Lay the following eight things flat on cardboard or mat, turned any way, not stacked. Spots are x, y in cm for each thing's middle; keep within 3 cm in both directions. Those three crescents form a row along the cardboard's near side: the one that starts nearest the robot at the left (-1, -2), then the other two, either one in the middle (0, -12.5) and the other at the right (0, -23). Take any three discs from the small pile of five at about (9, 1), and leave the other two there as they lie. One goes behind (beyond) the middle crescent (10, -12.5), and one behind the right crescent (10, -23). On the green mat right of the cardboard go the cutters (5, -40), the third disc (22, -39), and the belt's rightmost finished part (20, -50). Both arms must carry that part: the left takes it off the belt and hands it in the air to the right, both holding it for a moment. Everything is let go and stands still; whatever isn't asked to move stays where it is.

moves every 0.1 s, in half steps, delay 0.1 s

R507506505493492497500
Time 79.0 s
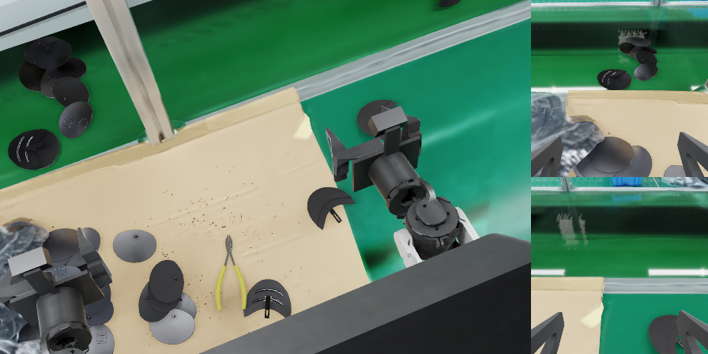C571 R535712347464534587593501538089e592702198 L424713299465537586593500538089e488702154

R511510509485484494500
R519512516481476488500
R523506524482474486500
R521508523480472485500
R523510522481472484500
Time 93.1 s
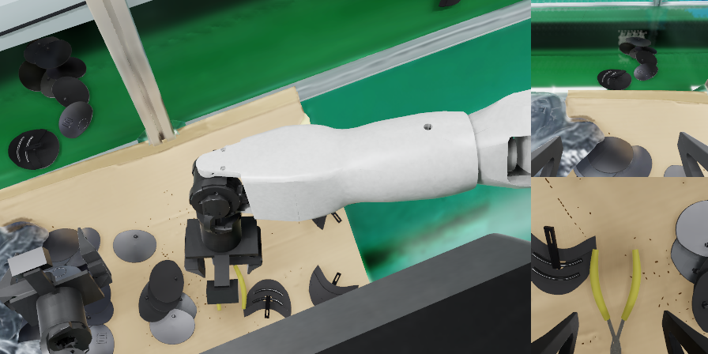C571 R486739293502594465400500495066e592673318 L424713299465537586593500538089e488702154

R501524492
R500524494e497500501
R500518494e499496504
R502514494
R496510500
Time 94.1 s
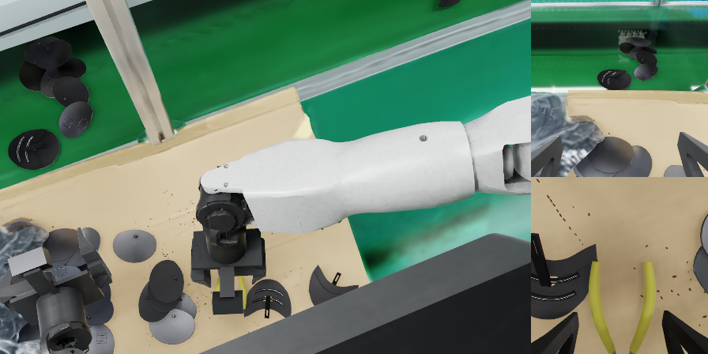C571 R487747291502594465400501495059e592674316 L424713299465537586593500538089e488702154

R499502497501498503460
R498502499499498502460
R498502499500500500460
R499502497500500500460
hold
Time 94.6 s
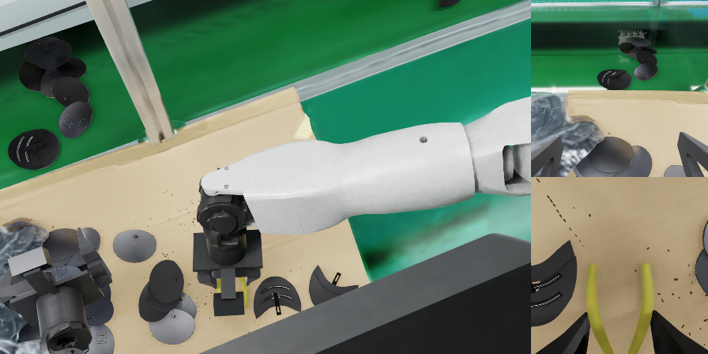C571 R487747290502594466400500494048e592674316 L424713299465537586593500538089e488702154

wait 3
R500478500
R500454500
R514438503
R523432513
R549454528502504501490
R567476527
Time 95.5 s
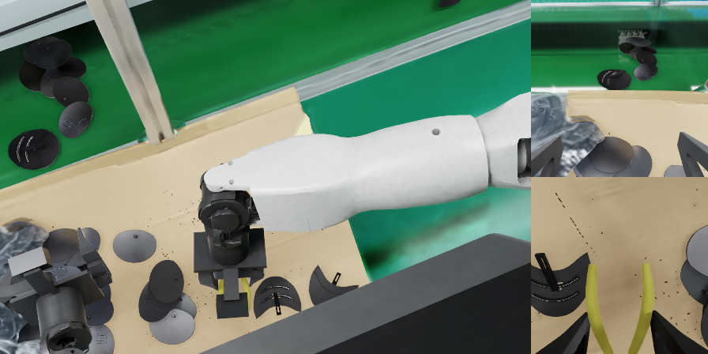C571 R490737289501594465400499493048e596671318 L424713299465537586593500538089e488702154

R576490524501506498490
R578496521
R574496519
R573496521498504499490
R575496522
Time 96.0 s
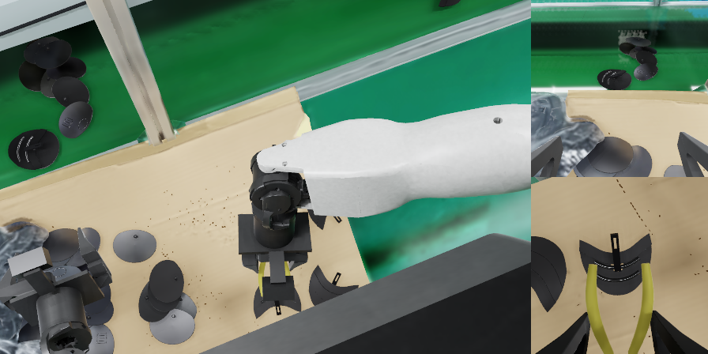C571 R506735295500594466400499496047e612664316 L424713299465537586593500538089e488702154

R578496521499504497490
R576494520
R573494521500504500490
R573494521
R577494523501506498490
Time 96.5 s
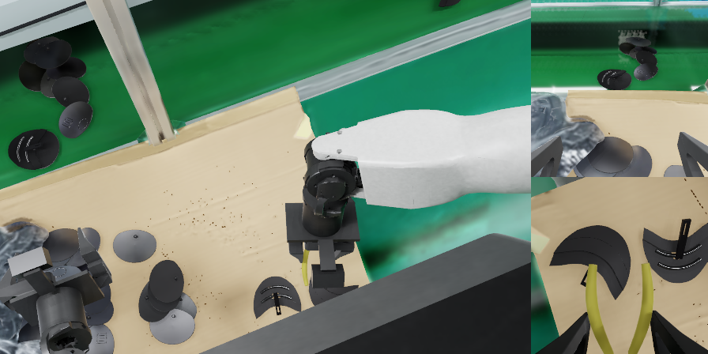C571 R523735298500594466400499498047e628657312 L424713299465537586593500538089e488702154

R575494522
R573494521
R573494521501504498490
R573494521
R575494522500504500490
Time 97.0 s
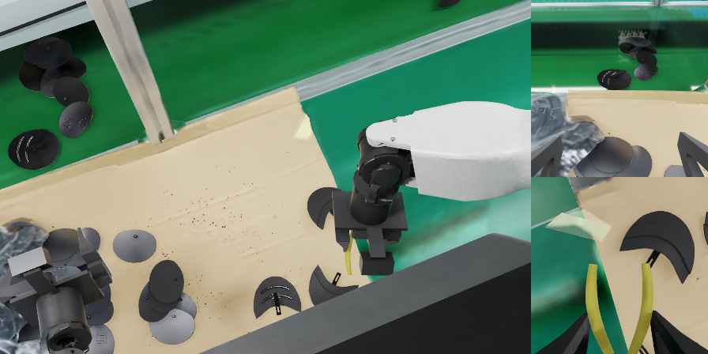C571 R540735302499594465400499501047e641648306 L424713299465537586593500538089e488702154

R577494523500506500490
R577498523e550466462
R573500521e543470463
R548504511
R534522501499502497490
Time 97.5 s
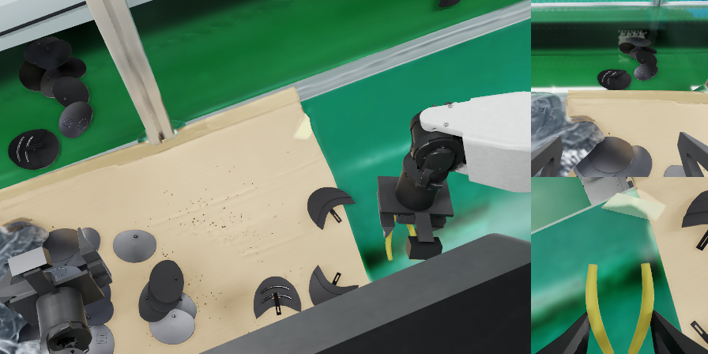C571 R556734307497594466400498504047e652640298 L424713299465537586593500538089e488702154

R521530506
R517530505
R514520503
R505516504
R499516504
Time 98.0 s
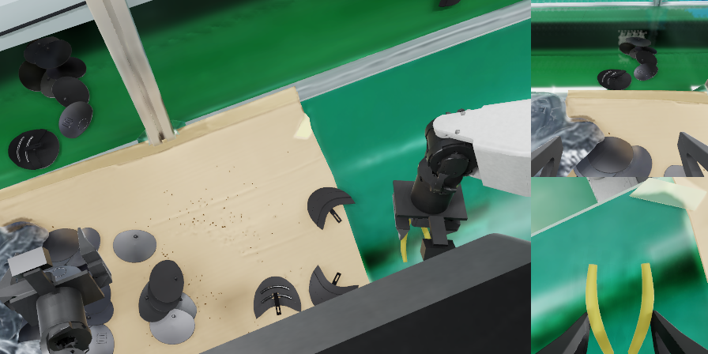C571 R561741308498594466400500505047e654640296 L424713299465537586593500538089e488702154

R497516501
R499514502
R499512502
R499512502
R497512503
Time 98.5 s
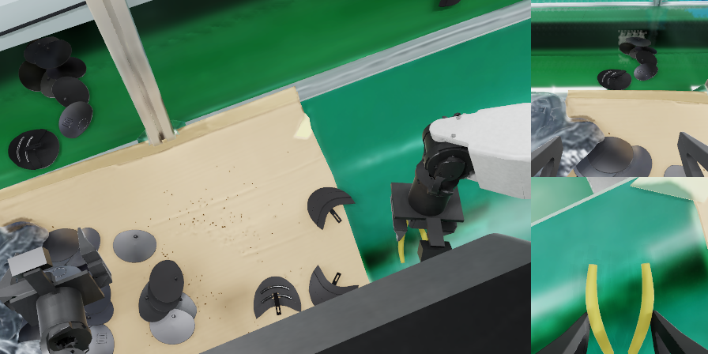C571 R561745308498594466400499505047e653641296 L424713299465537586593500538089e488702154

R499506502500502500520
R499502502500502500520
R499498502500500500519
R499496502
R499496502
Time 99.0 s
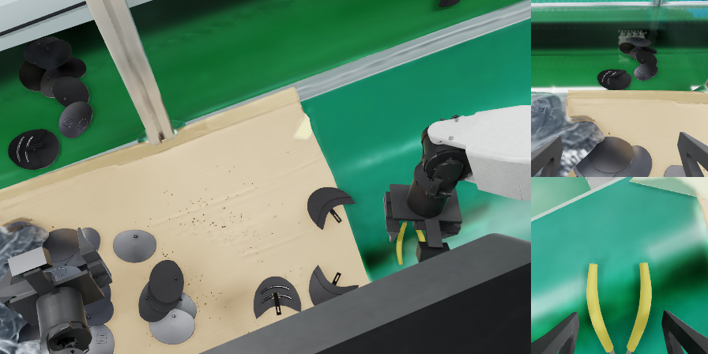C571 R561746308497594466400499505066e653642297 L424713299465537586593500538089e488702154

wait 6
R500476500
R500454500
R484440496502500501525
R479438498507500499525
R455460482509496499515
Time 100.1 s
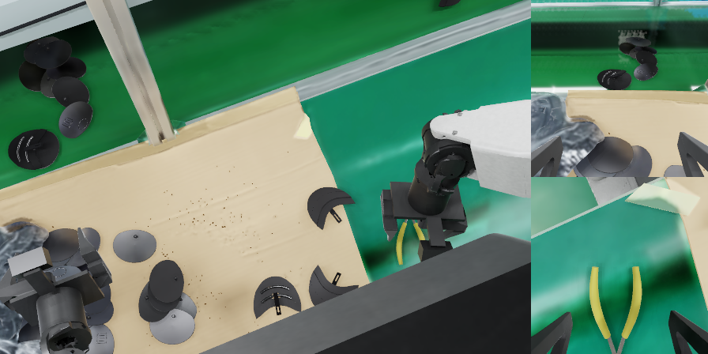C571 R560738307499594467400500504082e653640297 L424713299465537586593500538089e488702154

R439480469510494502500
R430492465510492502500
R430496459508492501500
R430496461510492502500
R429496463510492502500
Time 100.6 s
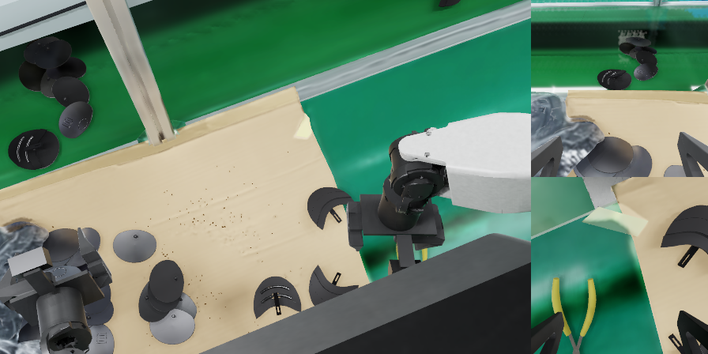C571 R546733301500597476400500501089e648645301 L424713299465537586593500538089e488702154

R430496461510492502500e452558513
R430496461510492502500e449562509
R430496454510492502500
R430498454508492501500
R428494460509492504500
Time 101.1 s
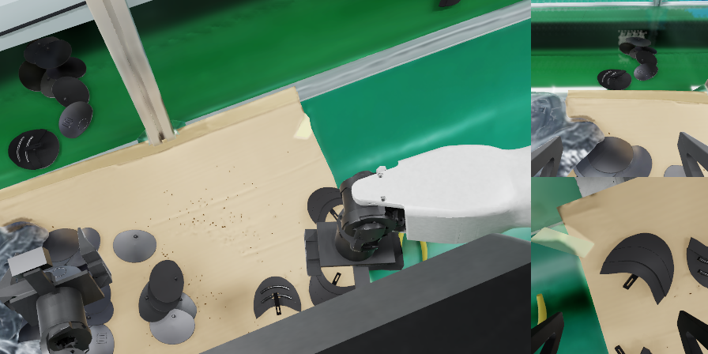C571 R531732293502599486400501495089e636658304 L424713299465537586593500538089e488702154

R426494464509492504500
R429492463510492502500
R428492464512494503500
R451494476507496503500
R459498479505494504500
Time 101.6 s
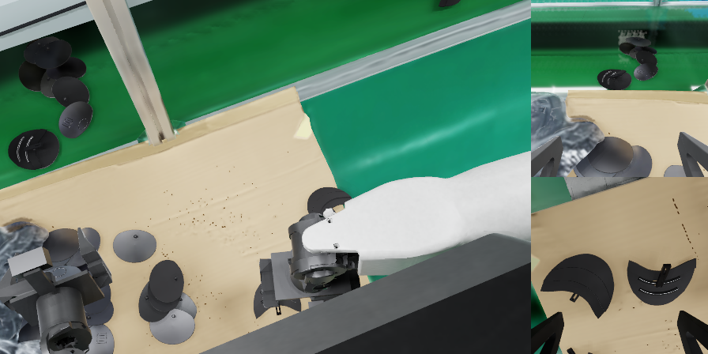C571 R515731285501600495401501489089e621668308 L424713299465537586593500538089e488702154

R464502483506496502500e455506521
R464506483506496500500e452506524
R463498489506496502500
R474504500
R489516500
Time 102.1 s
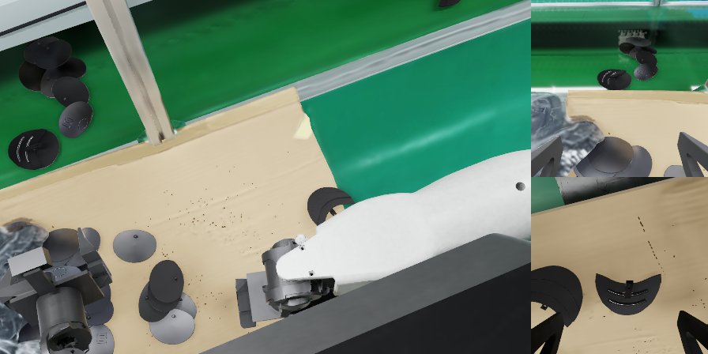C571 R508732280500600498401500486089e612671311 L424713299465537586593500538089e488702154

R496520500
R497518497
R498518495
R497518497
R495516496
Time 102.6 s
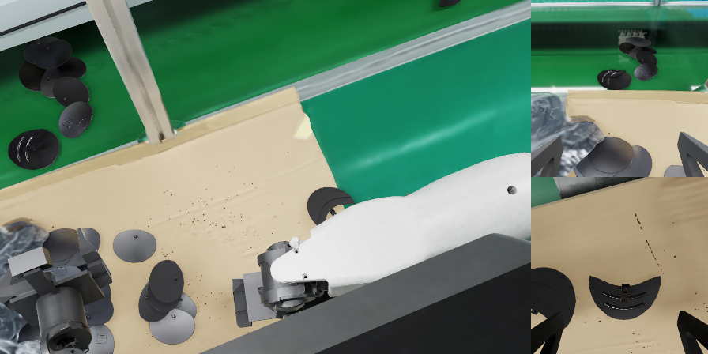C571 R507735281501600499401500487089e610673310 L424713299465537586593500538089e488702154

R497510497
R496504499
hold
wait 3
R497518497
R497532497502500501500
